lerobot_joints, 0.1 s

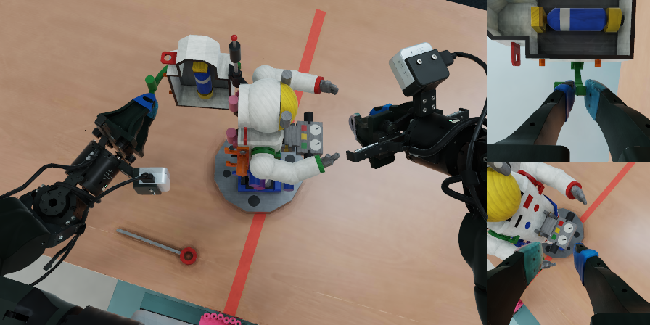R joints 43 47 -27 98 79 7 -73, 347 -111 308, 38 58 -72, 64 -72 -25, 25. L joints 1 -53 42 88 46 36 9, 331 184 209, 95 -32 0, 0 -1 -100, 6. Camera 60 -38 912, 30 9 -95, 28 -96 0
{"right_j1.pos": 42.9, "right_j2.pos": 46.8, "right_j3.pos": -27.5, "right_j4.pos": 98.5, "right_j5.pos": 79.1, "right_j6.pos": 6.8, "right_j7.pos": -73.5, "right_grip.pos": 27, "left_j1.pos": 1.3, "left_j2.pos": -52.8, "left_j3.pos": 41.8, "left_j4.pos": 87.7, "left_j5.pos": 45.7, "left_j6.pos": 36.4, "left_j7.pos": 8.8, "left_grip.pos": 7}

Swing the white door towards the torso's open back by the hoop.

{"right_j1.pos": 42.9, "right_j2.pos": 46.8, "right_j3.pos": -27.5, "right_j4.pos": 98.5, "right_j5.pos": 79.1, "right_j6.pos": 6.8, "right_j7.pos": -73.5, "right_grip.pos": 28, "left_j1.pos": -0.3, "left_j2.pos": -52.9, "left_j3.pos": 39.5, "left_j4.pos": 83.1, "left_j5.pos": 41.4, "left_j6.pos": 36.4, "left_j7.pos": -3.3, "left_grip.pos": 0}
